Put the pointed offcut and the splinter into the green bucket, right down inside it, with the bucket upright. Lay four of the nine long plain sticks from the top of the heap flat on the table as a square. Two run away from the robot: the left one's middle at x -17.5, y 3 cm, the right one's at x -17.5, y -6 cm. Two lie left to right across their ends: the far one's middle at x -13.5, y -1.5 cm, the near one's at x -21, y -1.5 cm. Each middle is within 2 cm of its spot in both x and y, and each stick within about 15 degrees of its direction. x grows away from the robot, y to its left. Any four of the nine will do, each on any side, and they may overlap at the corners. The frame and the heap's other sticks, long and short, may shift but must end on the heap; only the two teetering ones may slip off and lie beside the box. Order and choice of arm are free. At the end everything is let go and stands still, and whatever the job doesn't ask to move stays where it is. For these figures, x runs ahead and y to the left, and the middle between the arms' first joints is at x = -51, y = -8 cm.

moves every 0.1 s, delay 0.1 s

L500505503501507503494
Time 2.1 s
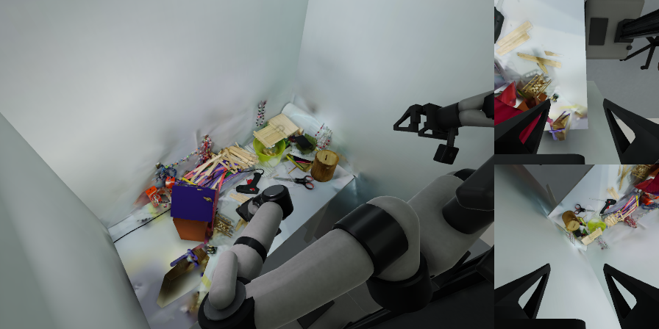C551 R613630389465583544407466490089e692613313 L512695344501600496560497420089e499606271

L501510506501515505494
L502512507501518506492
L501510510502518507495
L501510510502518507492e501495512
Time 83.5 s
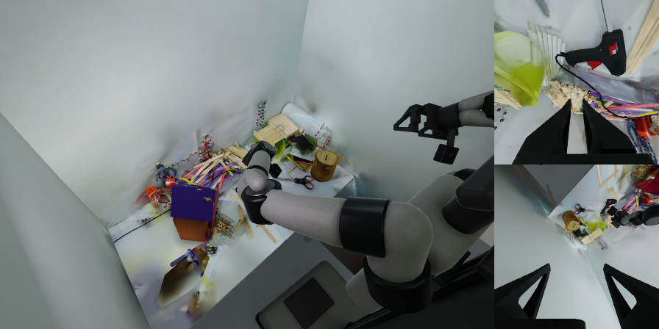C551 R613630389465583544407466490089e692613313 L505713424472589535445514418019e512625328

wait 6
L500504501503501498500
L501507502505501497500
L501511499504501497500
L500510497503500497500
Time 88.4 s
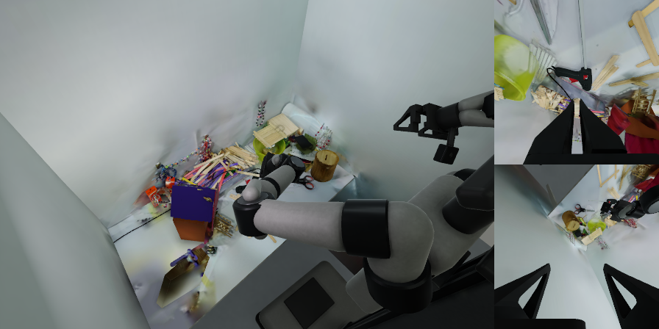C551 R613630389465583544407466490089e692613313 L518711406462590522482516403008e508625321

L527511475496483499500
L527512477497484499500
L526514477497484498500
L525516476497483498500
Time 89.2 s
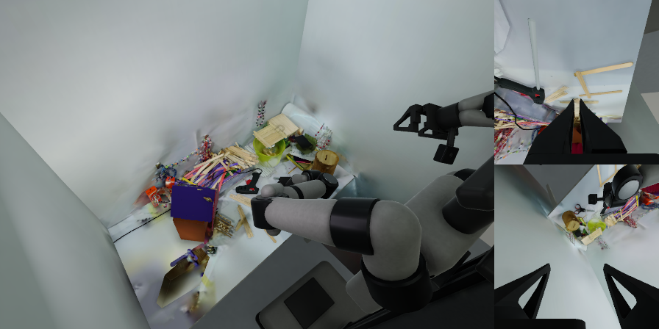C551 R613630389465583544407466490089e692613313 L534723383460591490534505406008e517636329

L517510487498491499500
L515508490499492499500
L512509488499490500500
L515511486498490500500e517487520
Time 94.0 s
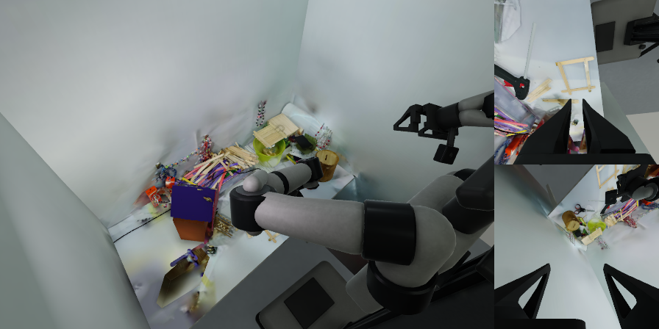C551 R613630389465583544407466490089e692613313 L535709373492600495544500410018e506610317

hold
hold
hold
hold
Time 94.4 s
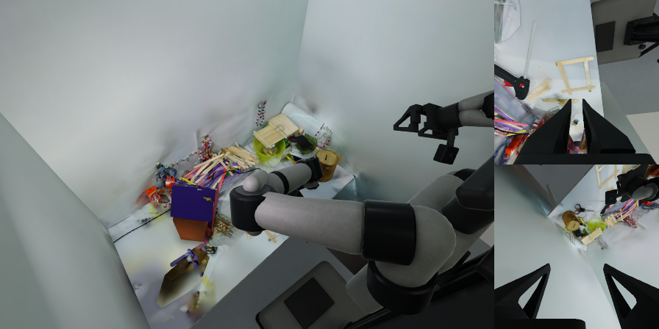C551 R613630389465583544407466490089e692613313 L535709373492600495544500410018e506610317

done
